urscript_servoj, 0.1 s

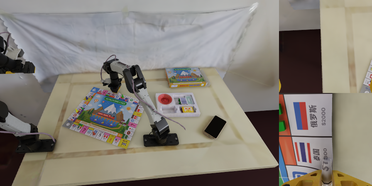R joints 34 144 127 -75 0 -33, 397 -79 28, -2 -1 -100, 92 -38 -1, 9. L joints 12 76 99 -83 7 11, 275 390 328, 52 0 -85, -1 -100 0, 94. Camera -437 -198 863, 70 -4 -72, -5 -100 1
servoj([0.5993, 2.5131, 2.2238, -1.3041, 0.0082, -0.5739]) # right
rq_move(232) # right
servoj([0.2124, 1.3192, 1.7247, -1.4436, 0.1186, 0.1972]) # left
rq_move(0) # left

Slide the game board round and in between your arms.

servoj([0.6733, 2.5642, 2.3387, -1.3589, 0.0153, -0.7104]) # right
rq_move(249) # right
